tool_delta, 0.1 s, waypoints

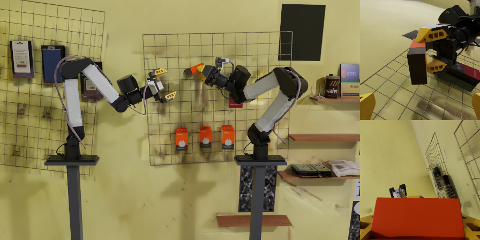R 88 99 1529, -90 -43 11, -3 32 95, 55. L -46 153 1492, 90 -38 19, 42 88 -22, 94. Camera 667, 0 21 98, 100 -1 0

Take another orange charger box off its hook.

R495494506508493498490 L500500500500501500501
